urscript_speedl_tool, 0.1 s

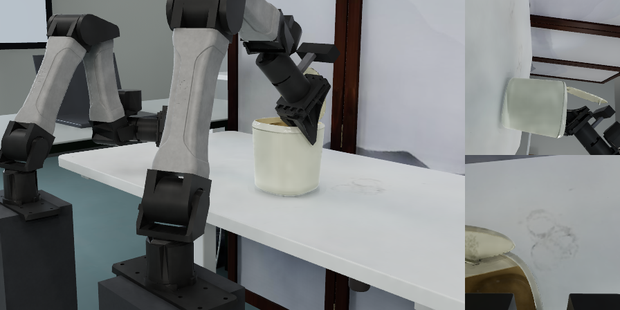R 152 219 1197, 58 70 41, 56 1 -83, 9. L -88 239 1371, 98 1 -22, 4 -99 13, 68. Camera 336, 0 21 98, 100 0 0

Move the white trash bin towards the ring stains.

speedl(in_tool([0.000, 0.000, 0.000, 0.00, 0.00, 0.00]), a=5) # right
rq_move(255) # right
speedl(in_tool([0.000, 0.000, 0.000, 0.00, 0.00, 0.00]), a=5) # left
rq_move(21) # left
